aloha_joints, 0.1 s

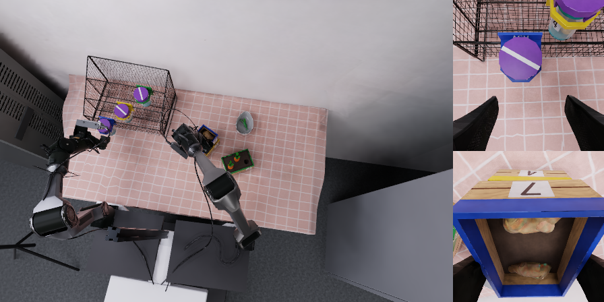R joints 41 120 -95 -20 66 -101, 364 -55 97, 27 -20 -94, 49 87 -5, 84. L joints 24 74 -45 -26 42 43, 294 361 165, 49 -3 -87, -6 -100 0, 75. Camera -6 -209 1212, 29 4 -96, 14 -99 1
[0.418, 1.289, -0.794, -0.458, 0.726, 0.744, 0.75, 0.714, 2.091, -1.652, -0.344, 1.159, -1.770, 0.84]

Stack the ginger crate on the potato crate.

[0.418, 1.289, -0.794, -0.458, 0.726, 0.744, 0.76, 0.708, 2.101, -1.633, -0.344, 1.135, -1.758, 0.43]
